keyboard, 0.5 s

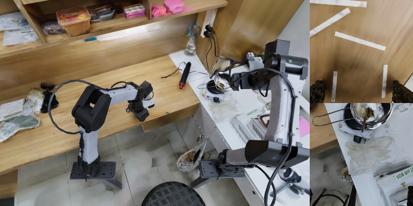R 373 549 442, 1 89 45, 100 -1 1, 94. L -90 844 451, 0 100 0, 65 0 -76, 67. Camera 857, 0 84 54, 100 0 0

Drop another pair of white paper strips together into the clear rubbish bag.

L> a1 r2 x67
